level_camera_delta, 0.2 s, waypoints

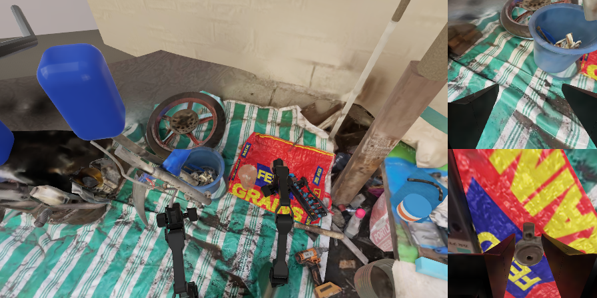R 306 1426 726, 6 100 3, -91 7 -42, 36. L -227 1246 526, -14 65 74, 98 0 19, 86. Camera 1518, 0 81 59, 100 0 0

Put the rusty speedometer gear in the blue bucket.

R500524501500499500501 L500500500500500500500
